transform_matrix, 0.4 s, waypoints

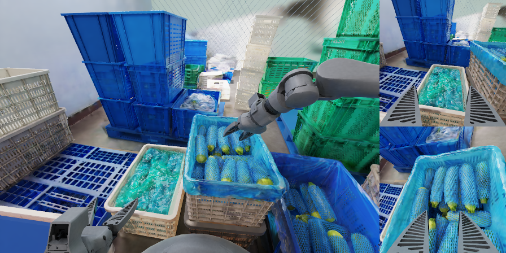R 604 -165 609, 52 27 -81, 3 -96 -29, 69. L 328 261 540, 93 0 -38, 0 -100 1, 118. Base. Camera 34 25 995, 86 1 -51, 1 -100 0
right matrix: 0.853 0.029 0.521 0.604 -0.130 -0.955 0.265 -0.165 0.505 -0.294 -0.811 0.609; gripper: 0.069
left matrix: 0.379 0.005 0.925 0.328 0.015 -1.000 -0.001 0.261 0.925 0.014 -0.379 0.540; gripper: 0.118
base: 0.000 0.000 0.000

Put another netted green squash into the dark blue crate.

right matrix: 0.859 0.011 0.512 0.589 -0.207 -0.907 0.366 -0.068 0.469 -0.420 -0.777 0.587; gripper: 0.070
